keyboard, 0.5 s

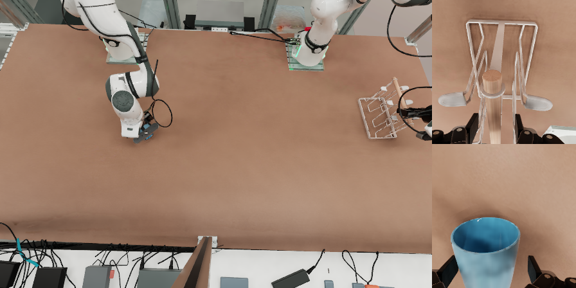R -356 985 420, -15 98 12, -74 -3 -67, 88. L 849 859 461, -3 82 57, -100 0 -5, 50. Camera 1030, 1 94 33, 100 -1 0

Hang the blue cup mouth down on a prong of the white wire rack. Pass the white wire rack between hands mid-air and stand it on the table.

R> a1 f9 w1
